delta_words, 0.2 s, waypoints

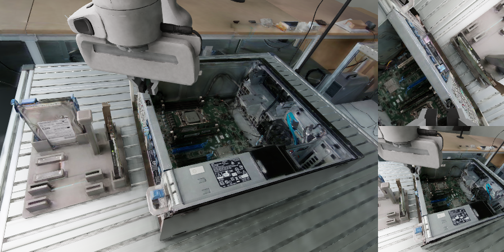R -45 243 308, 15 99 7, -96 13 23, 9. Camera 478, 12 74 66, 99 -16 0

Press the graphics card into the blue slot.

R left 31 up 3 near 16 ccw 8 tipright 4 open 1
